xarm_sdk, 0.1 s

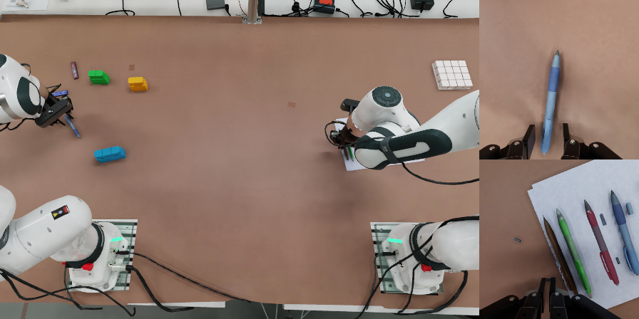R 349 -326 48, 1 -1 -100, -24 -97 1, 8. L 468 735 20, -1 0 -100, -73 69 0, 36. Camera -38 56 1038, 32 0 -95, 0 -100 0
right.set_servo_cartesian([349.2, -325.9, 48.1, 179.3, -0.7, -14.0])
right.set_gripper_position(80)
left.set_servo_cartesian([467.9, 735.1, 20.1, 179.8, -0.5, -133.3])
left.set_gripper_position(340)

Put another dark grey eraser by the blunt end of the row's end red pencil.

right.set_servo_cartesian([348.7, -357.2, 48.9, 180.0, 0.3, -0.1])
right.set_gripper_position(0)
left.set_servo_cartesian([468.8, 733.8, 17.3, 180.1, -0.4, -133.3])
left.set_gripper_position(343)
